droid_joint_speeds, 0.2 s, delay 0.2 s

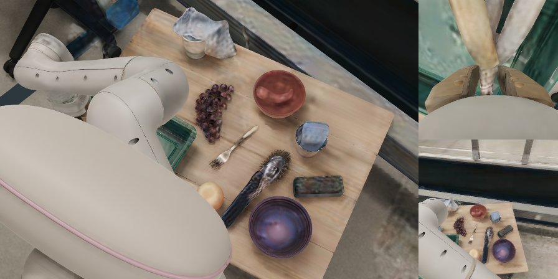R joints 55 54 37 68 -33 82 -100, 457 418 63, 4 -20 -98, -24 95 -20, 26. Camera 39 -147 1310, 38 19 -91, 45 -89 0

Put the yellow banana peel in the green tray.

[0.00, 0.00, 0.00, 0.00, 0.01, 0.00, 0.01, 0.62]
